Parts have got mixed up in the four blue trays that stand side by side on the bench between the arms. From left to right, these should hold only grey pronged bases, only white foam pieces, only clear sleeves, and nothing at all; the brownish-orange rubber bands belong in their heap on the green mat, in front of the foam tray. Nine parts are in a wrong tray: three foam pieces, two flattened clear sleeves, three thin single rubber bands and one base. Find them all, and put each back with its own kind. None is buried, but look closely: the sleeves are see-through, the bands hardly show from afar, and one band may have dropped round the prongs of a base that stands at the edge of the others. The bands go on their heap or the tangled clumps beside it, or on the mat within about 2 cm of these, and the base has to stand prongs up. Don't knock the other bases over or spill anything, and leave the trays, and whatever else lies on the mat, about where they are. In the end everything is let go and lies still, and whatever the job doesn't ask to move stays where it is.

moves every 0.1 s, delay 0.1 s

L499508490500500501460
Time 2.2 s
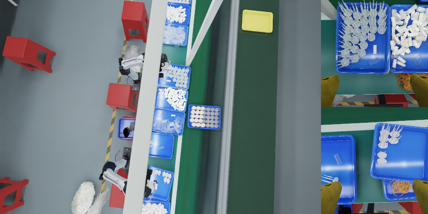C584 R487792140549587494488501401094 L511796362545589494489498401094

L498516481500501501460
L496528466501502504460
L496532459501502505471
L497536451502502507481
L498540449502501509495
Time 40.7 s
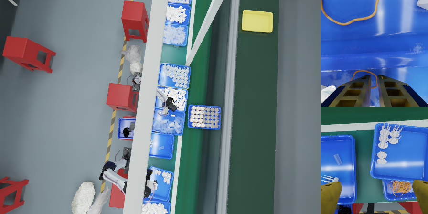C584 R487792140549587494488501401094 L519866295500600499402500519007

L499501501500500500495
hold
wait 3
L499492501500500500507
L499484501
L499471501
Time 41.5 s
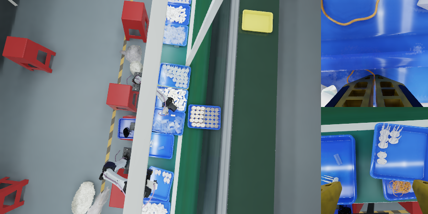C584 R487792140549587494488501401094 L519865295500600499402500519001

L499458500
L500452500
L498450502
L495461503
L495471504
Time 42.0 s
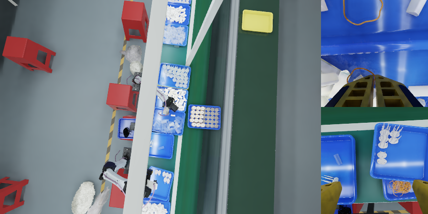C584 R487792140549587494488501401094 L521856294499600499402500519002

L494480504
L496483503
L498483501
L499483500
L500484500
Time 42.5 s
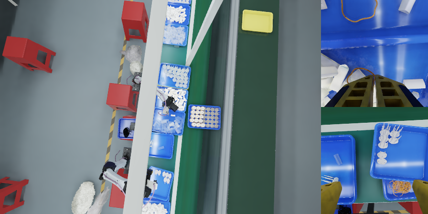C584 R487792140549587494488501401094 L519854295498600501402498519002

L500484500
L500483500498500498500
L500484500498500498500
L500483499498500498500
L500483499498500498500
L500484499498500498500
L500485499498500498500
L500485500498500498500
L500485500498500498500
L500485500498500498500
L500485500498500498500
L500485500498500498500
L500485499498500498500
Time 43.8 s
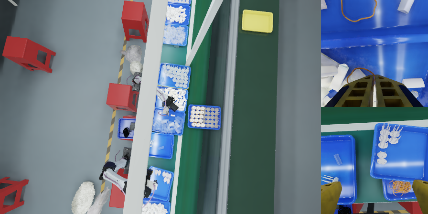C584 R487792140549587494488501401094 L519853295497600501402497519002

L501487499498500498500
L501493499
L500498500
hold
hold
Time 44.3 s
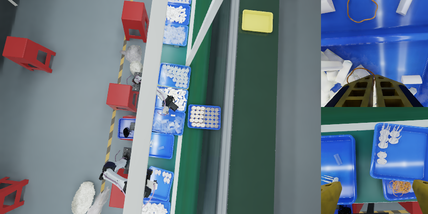C584 R487792140549587494488501401094 L519850295499600499402500519002

L487500500
L474500500500501500500
L454500500500505500500
L442501498500508499500
L433504497499510499500
L431506496499511499500
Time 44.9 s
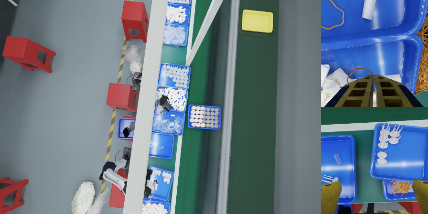C584 R487792140549587494488501401094 L504849296498600500404498527002

L435510497499510499500
L441513496499509499500
L452518497499506499500
L460522497499504499500
L476525498
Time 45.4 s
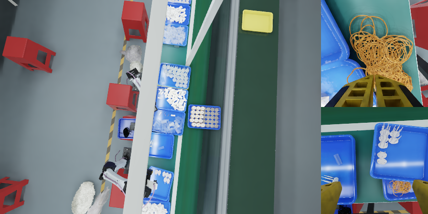C584 R487792140549587494488501401094 L477851295498600500410498544002

L487527497
L497520497499497499500
L500513497499497499500
L500509497
L499509500
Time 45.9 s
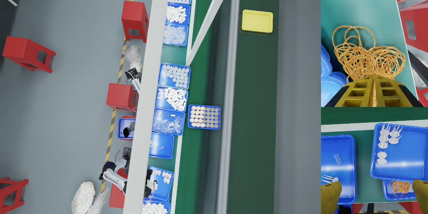C584 R487792140549587494488501401094 L473856295499600499411500545002

L498509501
L498509501
L498509502
L498509502
L498509502
L498509502
L498509502
L498509502
